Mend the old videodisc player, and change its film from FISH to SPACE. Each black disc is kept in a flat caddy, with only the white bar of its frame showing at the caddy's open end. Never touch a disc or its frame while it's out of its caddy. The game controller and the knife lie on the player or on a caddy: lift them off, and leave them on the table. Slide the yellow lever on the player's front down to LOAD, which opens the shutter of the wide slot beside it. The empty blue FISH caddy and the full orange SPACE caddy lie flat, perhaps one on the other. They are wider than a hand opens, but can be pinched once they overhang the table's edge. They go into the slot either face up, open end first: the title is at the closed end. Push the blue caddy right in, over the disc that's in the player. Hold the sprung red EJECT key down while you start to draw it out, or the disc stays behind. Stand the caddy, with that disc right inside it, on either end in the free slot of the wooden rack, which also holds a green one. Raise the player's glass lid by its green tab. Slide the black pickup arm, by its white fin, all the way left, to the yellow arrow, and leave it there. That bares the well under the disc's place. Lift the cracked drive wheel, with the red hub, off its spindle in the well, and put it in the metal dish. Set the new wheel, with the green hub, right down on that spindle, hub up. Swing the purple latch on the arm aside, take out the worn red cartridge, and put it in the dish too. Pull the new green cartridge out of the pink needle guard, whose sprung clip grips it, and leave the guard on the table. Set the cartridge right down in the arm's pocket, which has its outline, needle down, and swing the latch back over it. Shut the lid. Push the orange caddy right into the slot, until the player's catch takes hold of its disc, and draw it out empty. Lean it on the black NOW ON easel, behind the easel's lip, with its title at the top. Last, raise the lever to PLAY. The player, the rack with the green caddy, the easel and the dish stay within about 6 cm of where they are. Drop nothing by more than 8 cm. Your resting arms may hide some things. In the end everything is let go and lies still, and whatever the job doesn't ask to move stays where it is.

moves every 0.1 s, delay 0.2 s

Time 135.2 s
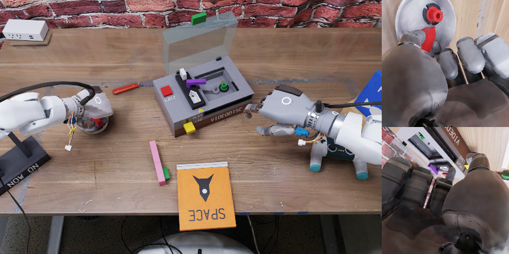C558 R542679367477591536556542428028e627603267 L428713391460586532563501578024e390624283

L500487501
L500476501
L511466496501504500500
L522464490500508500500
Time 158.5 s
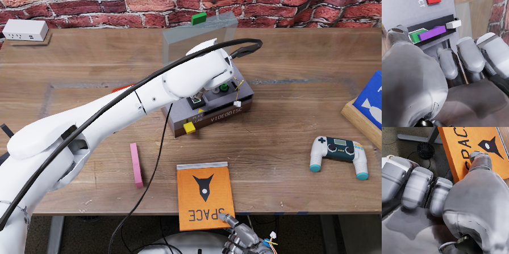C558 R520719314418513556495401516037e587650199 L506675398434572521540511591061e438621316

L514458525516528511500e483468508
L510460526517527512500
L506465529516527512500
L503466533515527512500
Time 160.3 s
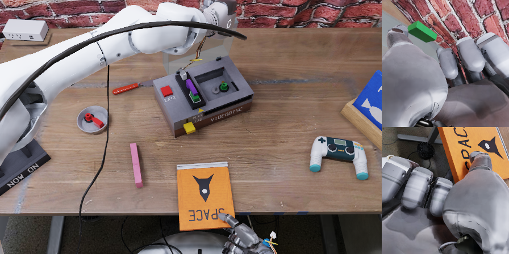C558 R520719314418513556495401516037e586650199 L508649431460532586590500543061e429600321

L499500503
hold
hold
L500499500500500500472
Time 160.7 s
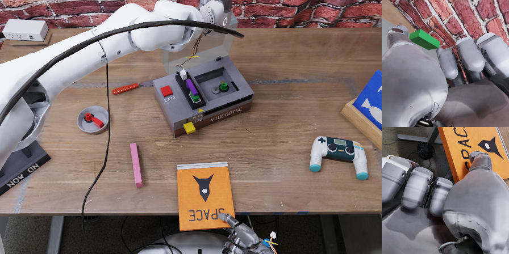C558 R520719314418513556495401516037e586650199 L507650433460532586590500543061e431600321

L500499500500500500472
L500499500500500500489
hold
hold
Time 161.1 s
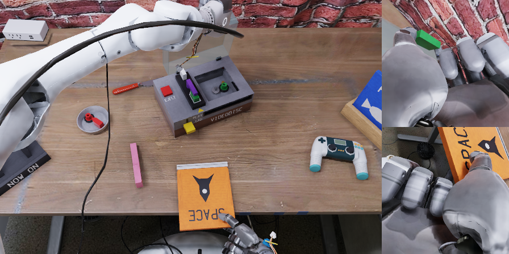C558 R520719314418513556495401516037e586650199 L507650433459532586590500543039e430600321

hold
L507500487498501499500
L513501474495501498500
L519505463493501496500
L520508460492501495500
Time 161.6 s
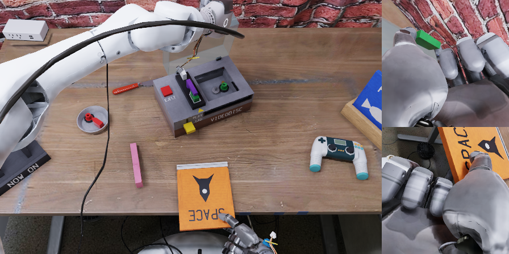C558 R520719314418513556495401516037e586650199 L509650429460535585590500543039e429600321

L521513459491501495500
L521518459491501496500
L520523461491501496500
L519528462491501495500
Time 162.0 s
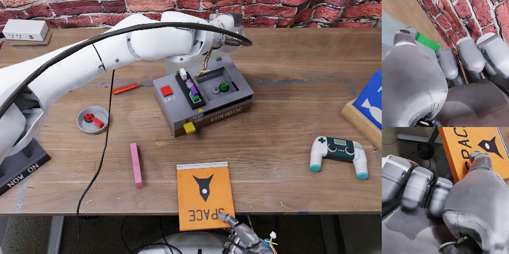C558 R520719314418513556495401516037e586650199 L515654414462546580590500543039e427603320

L518533465491501495500
L518537465490501495500
L516542469490501495500
L514545473490501495500
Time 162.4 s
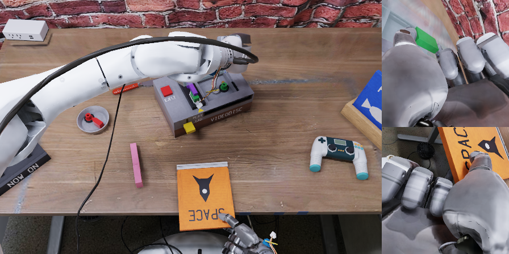C558 R520719314418513556495401516037e586650199 L520664402465557574590500543039e426609318

L512545479491501495500
L509543484491500496500
L505531491494500497500
L503519496497500498500
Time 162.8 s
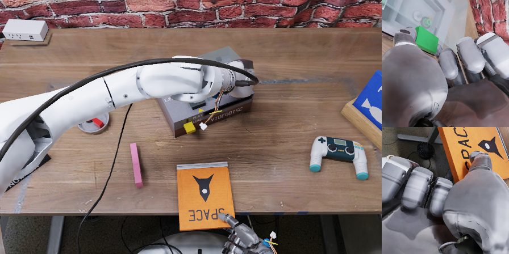C558 R520719314418513556495401516037e586650199 L524681393469568567591500542039e427616316

L503513498498500498500
L502512499
L502507499
L502505500
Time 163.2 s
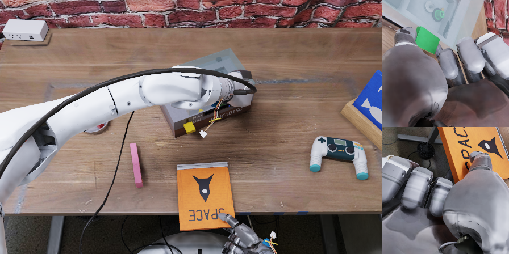C558 R520719314418513556495401516037e586650199 L525686392470570565591500542038e427618315

L501505499
L501505499
L501505499
L501505499
L501505499
L501505499
L501505499
L501505499
L501505499
L501505499
L501505499
R500500500500500500461 L501503499499499500526
R500500500500500500461 L501500499499499500526
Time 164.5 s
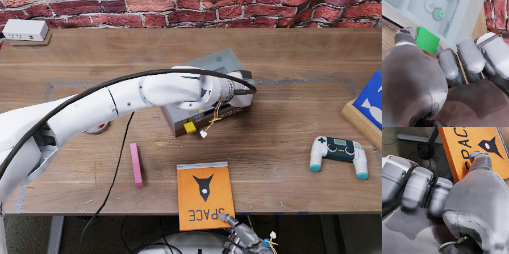C558 R520719314418513556495401516037e586650199 L525686392470570565591500542038e428618315

R500500500500500500490 L500500499499500500514
R500500499500500500494
R500500499500500500494 L502490493
R500500499500500500494 L505481485
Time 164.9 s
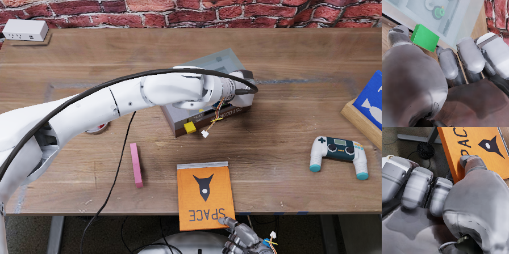C558 R521719314418513556495401516009e586650199 L526686392471571564591500542060e427618315

R500487500 L503469474508499497500
R501473500 L497465466515498495500
R512461513501495500494 L486475456521498492500
R523457523502491500494 L480480454525499490500
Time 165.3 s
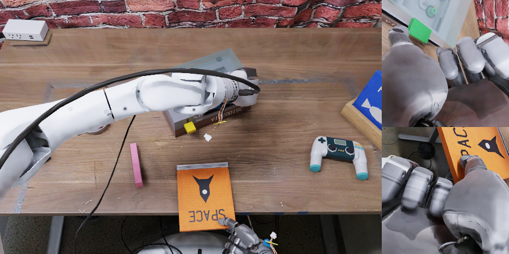C558 R520715313418514556495402517009e589649201 L525675385470564571589492545060e420620311

R542465542503489498494 L468489449524498490500
R549475550502487497494 L466489447523497490500
R557485558501488496494 L463489448520497491500
R555488559499490497494 L462489449518498492500
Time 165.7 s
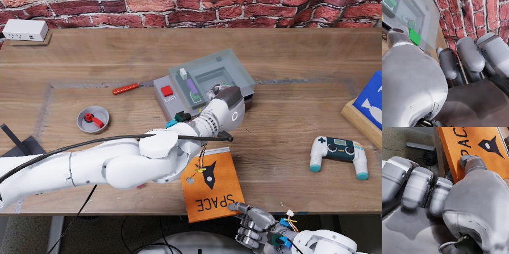C558 R531703322410513541493402517009e601647214 L513663371474534590584462538060e402629293

R551490560498491498494e536474576 L461487453517498493500
R546490560498492498494e528469576 L462488454516498494500
R536493551498494498494 L468491463512498496500
R526494543498495499494 L472495470509498497500
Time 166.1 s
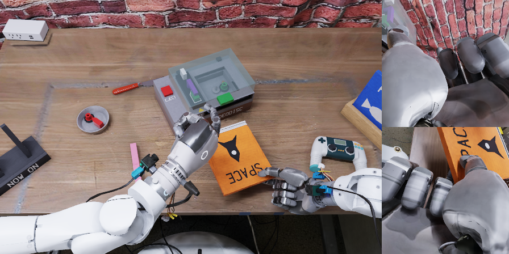C558 R551699344405517527488403519009e614641241 L498653353475509596578443526060e390631274

R512496524 L484498484505498498500e494500481
R504496511e504491512 L493506495e498502490
R498499501e504493501 L498503500
hold
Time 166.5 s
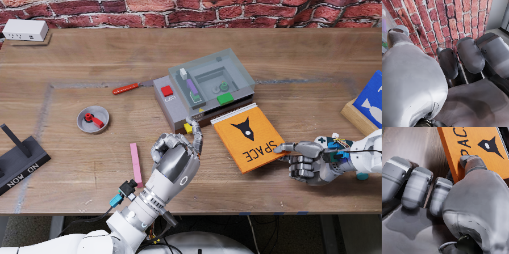C558 R558698354404519522486403520009e617636256 L491652346473502596576438522060e386630266

R498498501 L499502500
R499497502 L499502500
R499497501
R500498501
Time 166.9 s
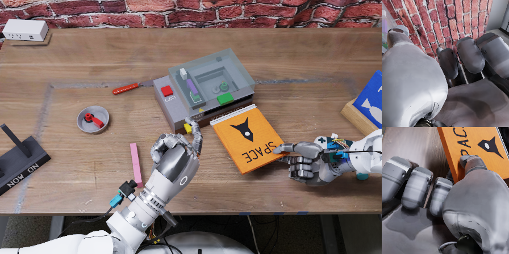C558 R557698354404519522486403520009e617635256 L491652346473502596576438522060e386631265

hold
hold
hold
hold
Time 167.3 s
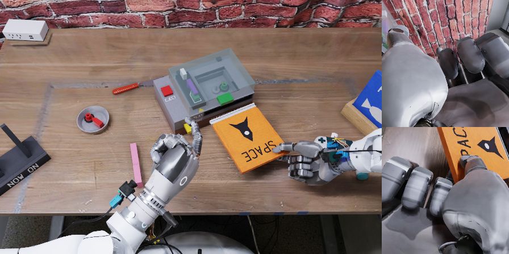C558 R557698354404518522486403520009e617635257 L491652346473502596576439523060e386631265

hold
R498500506499501501494
R497500511499501502494
R495500512
R495501511499501501494e501492513
R494501511e503490513
R494502510
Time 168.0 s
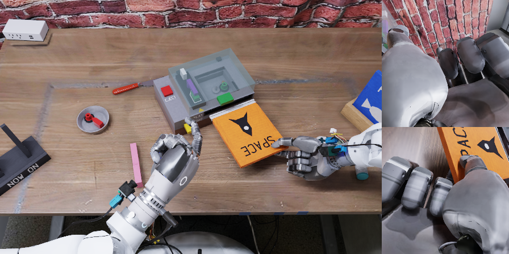C558 R556697359404516524489403521009e616635261 L491652346473502596576439523060e386631265

R493500507
R495497507
R496497508
R496497510e501493509
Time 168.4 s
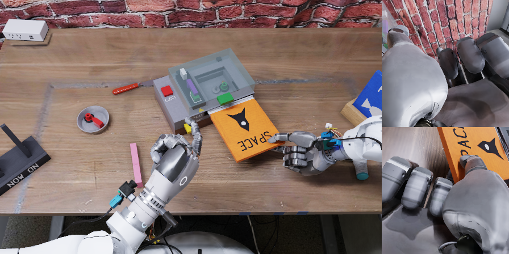C558 R555697361404517523488403522009e617633264 L491652346473502596576439523060e386631265

R497498510e502492507
R499500509
R499501509
R498500509
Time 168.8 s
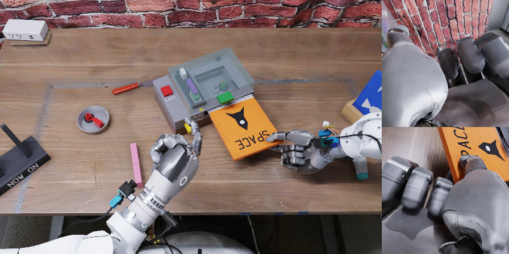C558 R554698363404517522488403522009e617632266 L491652346473502596576439523060e386631265

R496498512
R494496514
R493495515e498496511
R492495513e499495511
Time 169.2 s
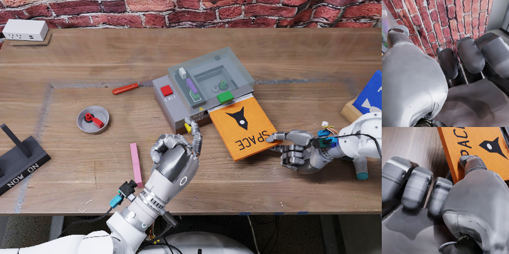C558 R554700364404518522487404523009e616632268 L491652346473502596576439523060e386631265

R492495512
R491496512502500502494
R492495510502500503494
R492494507502501503494
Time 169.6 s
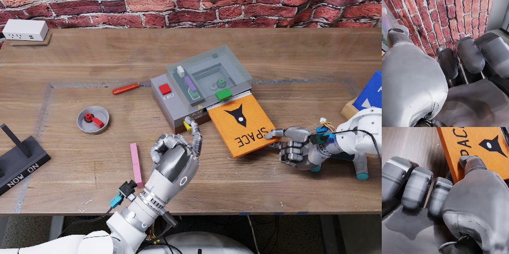C558 R554700367404519522486404522009e616631270 L491652346473502596576439523060e386631265

R493494506
R493494506
R493493506
R493493506
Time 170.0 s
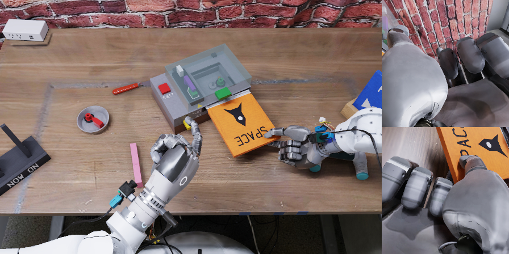C558 R554700367404518523487403522009e615631271 L491652346473502596576439523060e386631265

R493493506
R493493506
R493493506
R493493506
R493493506
R493493506
R493493506
R496495503501500501494
R499497501
R501496499499499501494
R504497498498498500494
R507497497496496499494
R508497496495495500494
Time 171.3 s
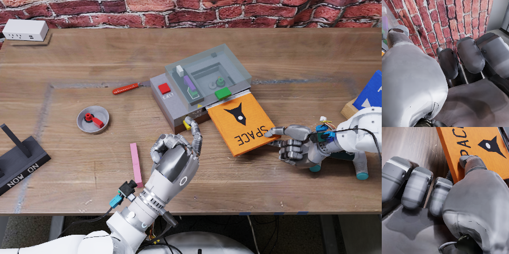C558 R554699367404517522488403523009e616630272 L491652346473502596576439523060e386631265

R504498499497497500494e501489511
Re503492504
R499502498
R498502497
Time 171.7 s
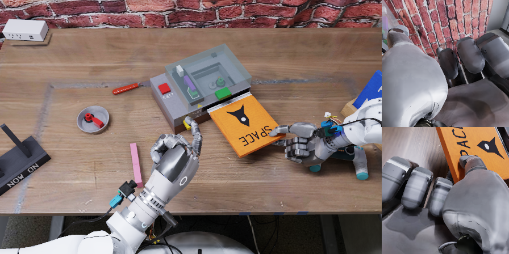C558 R557698367403519517486404526008e615627275 L491652346473502596576439523060e386631265

R499501498
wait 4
R498499501502499503494
R496497503503499505494
R497498502502500504494
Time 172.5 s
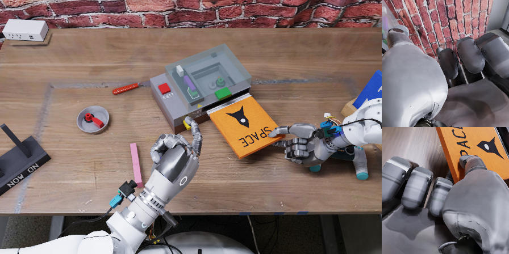C558 R556698366403517516487404525008e616627275 L491652346473502596576439523060e386631265

R499499502
hold
hold
hold
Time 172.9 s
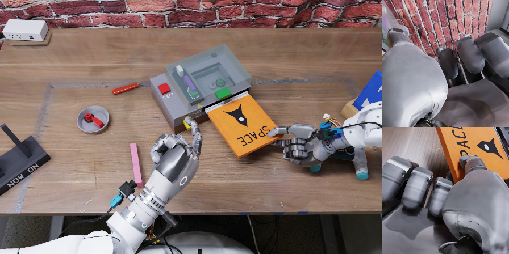C558 R555698367402514516490403523008e616627275 L491652346473502596576439523060e386631265

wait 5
R501499501
R502498501
R501498503
R499499505
R497498506e501491507
R496497505e502490508
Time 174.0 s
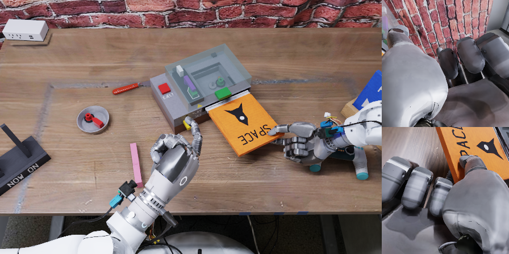C558 R555697368402513516491403523008e615627276 L491652346473502596576439523060e386631265

R498499505
R497501504
R498503503
R499504502
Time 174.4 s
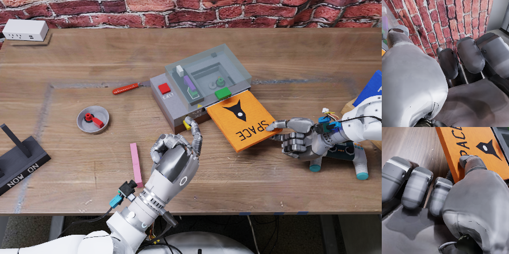C558 R554696371402513516491403523008e615625278 L491652346473502596576439523060e386631265

R499505501e500495504
R499506501e501494505
R500506501
R499505502
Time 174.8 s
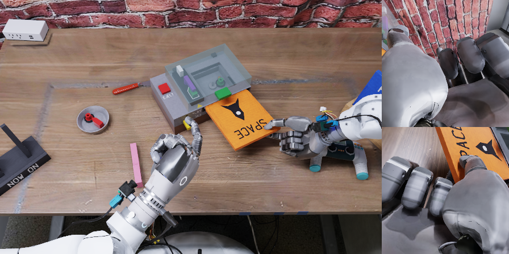C558 R553697372402513517491403523008e615625280 L491652346473502596576439523060e386631265

R500504501
R501503499
R502503498
R501503498
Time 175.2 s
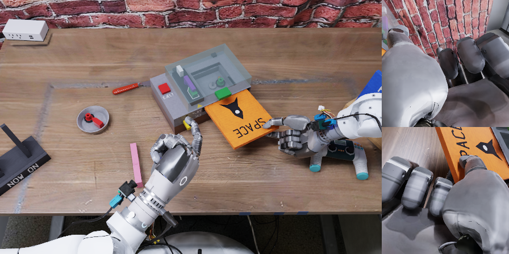C558 R553697373402513516491403523008e614624281 L491652346473502596576439523060e386631265

R501503498
R501503498
R501503498
R501503498
R501502499
R501502499
R501501499
hold
R500501501
R499500503
R498500505
R497499506
R496499507
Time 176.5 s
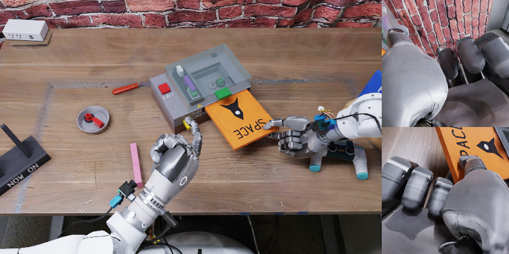C558 R553698373402514516490403523008e614624282 L491652346473502596576439523060e386631265

R495500508
R495499508501500502495e499495505
R496498507e501494504
R498498504
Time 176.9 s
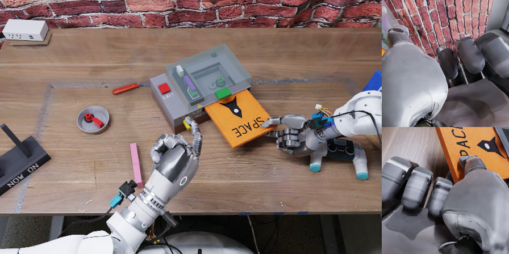C558 R552699375402513516491403523008e612624284 L491652346473502596576439523060e386631265

R498497503
R498497503
R498497503
R498497502
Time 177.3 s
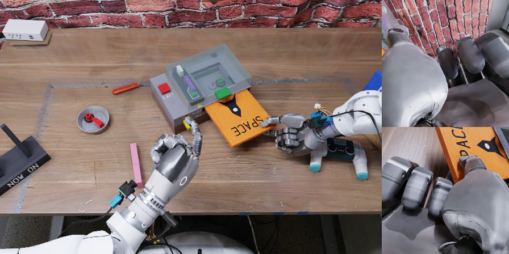C558 R552699376402513516491403523008e612623285 L491652346473502596576439523060e386631265

R498497502
R498497501
R498498501
R498498501
R499498501
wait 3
R497500505503500501495
R496502509504500502495
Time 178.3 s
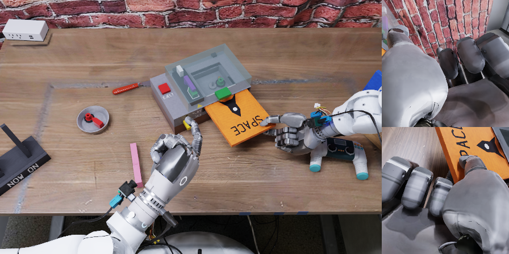C558 R551699376402513516491403523008e612623285 L491652346473502596576439523060e386631265

R493505514504500502495
R492506517503501501495
R491503519
R492502519
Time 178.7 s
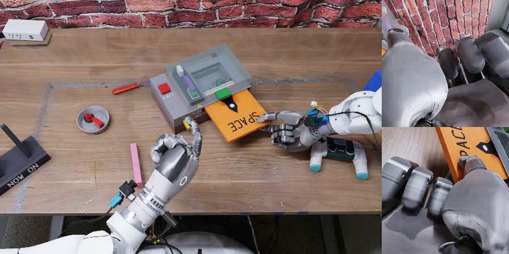C558 R548700381402509517494402517008e610625287 L491652346473502596576439523060e386631265

R496501512
R500500505
R502500502
R502500501
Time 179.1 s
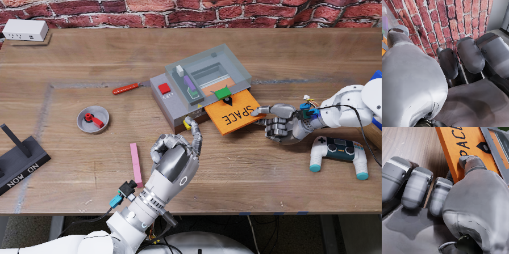C558 R546700386402509517494402517008e606625291 L491652346473502596576439523060e386631265

R502500501
R502500501
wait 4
R498500506
R496500511
R491499516
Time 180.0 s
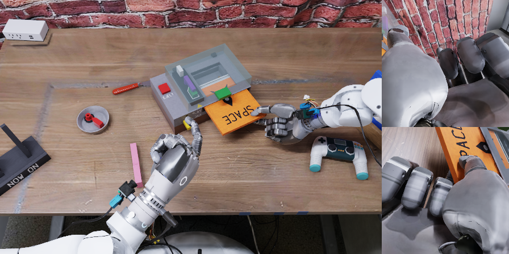C558 R546700387402509517494402517008e605625293 L491652346473502596576439523060e386631265

R489499518
R486497524
R485497525
R488498521
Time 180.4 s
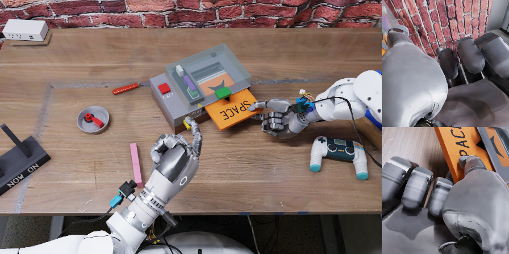C558 R543700394402510517493402517007e598624299 L491652346473502596576439523060e386631265

R490498518
R493498513
R495498510
R496498508
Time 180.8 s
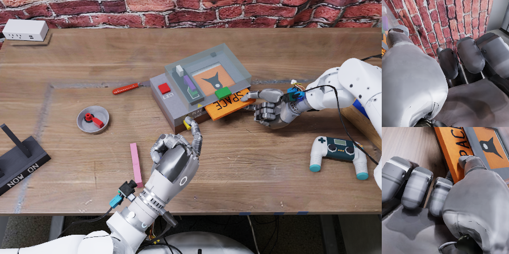C558 R539701400402510517493402517007e589621307 L491652346473502596576439523060e386631265

R495498508
R497498506
R498498503
R498498502
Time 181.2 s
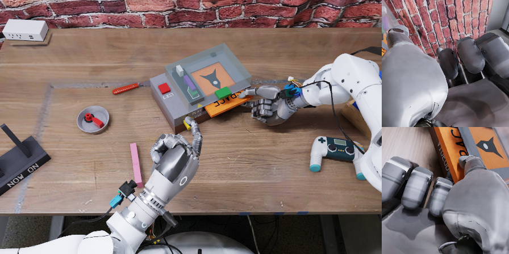C558 R538701402402510517493402518007e584619310 L491652346473502596576439523060e386631265

R498497502
R498497502
R498498502
R498498502
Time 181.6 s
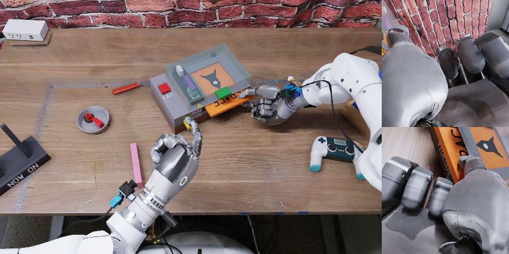C558 R538701402402510517493402518007e584619310 L491652346473502596576439523060e386631265

R498498502
R498498502
R498498502
R498498502
R498498502
R498498502
R500499500
R501501498
R502502496
R504502494
R505502490
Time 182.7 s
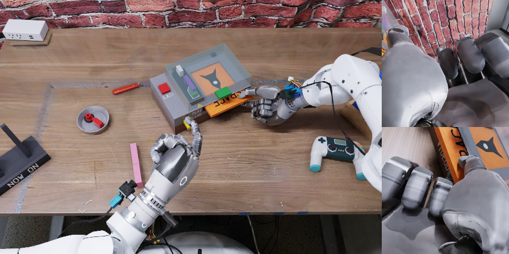C558 R538701402402509517494402517007e586620309 L491652346473502596576439523060e386631265

R506503488
R508503485
R508503484
R509503482
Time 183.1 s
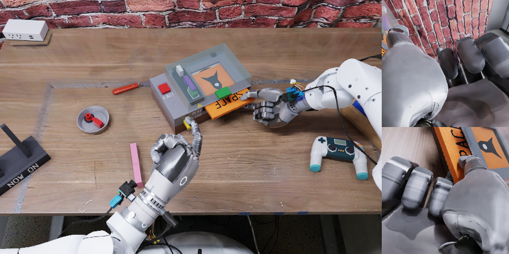C558 R540700399402509518494401516007e592622304 L491652346473502596576439523060e386631265

R510503481
R507503486
R504503492
R503503495
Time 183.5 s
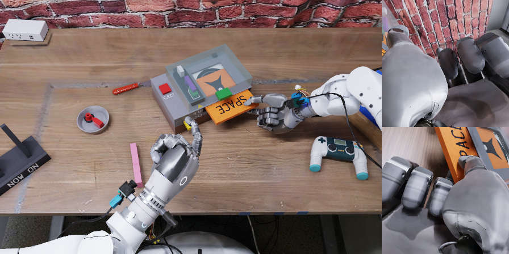C558 R542700395402509518494401516007e598624300 L491652346473502596576439523060e386631265

R503503495
R503503495
R503503495
R503503495
R503503495
R503503495
R503503496
R503503496
R503503496
R503503496
R505504491
R506504487499501500496
R509503481
R511504478
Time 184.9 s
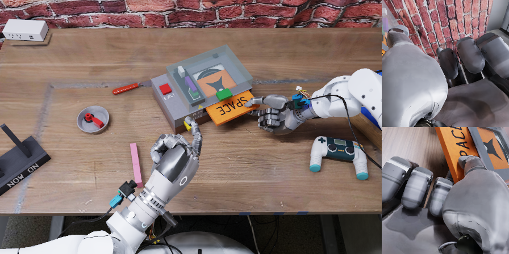C558 R543700393402508518495401516007e600625297 L491652346473502596576439523060e386631265

R512504476
R514503475
R515503474
R514503476
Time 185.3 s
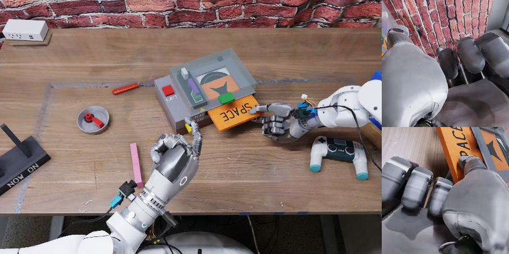C558 R546700386402508519495401516007e606626291 L491652346473502596576439523060e386631265

R500500500500500500496
R500500500
R498496504
R498496504
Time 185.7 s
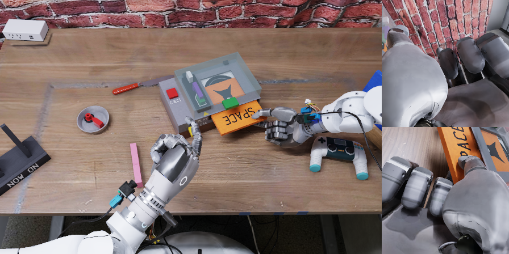C558 R546701384402508519495401516006e608626288 L491652346473502596576439523060e386631265

R498497503
R499497503
R499497503
R497498503501502501496
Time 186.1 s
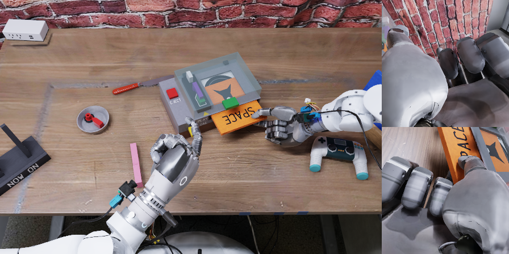C558 R546700384402508519495401516006e608626288 L491652346473502596576439523060e386631265

R496498503501503501496
R498499499
R500499496
R501499494
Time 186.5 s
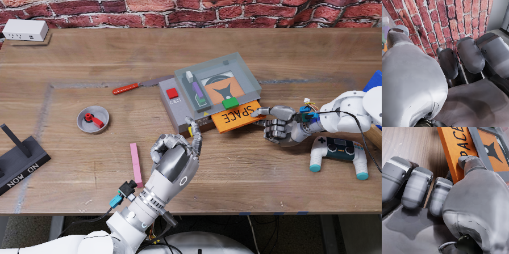C558 R546700385403508522496401515006e608626287 L491652346473502596576439523060e386631265

R502500491
R503500488
R505500486
R504500489
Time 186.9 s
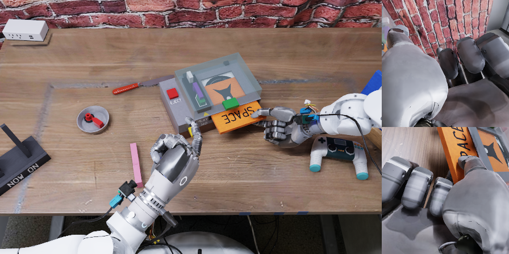C558 R546700384403507522496401514006e610627285 L491652346473502596576439523060e386631265

R502500493
R501500496
R501500496
R501500496
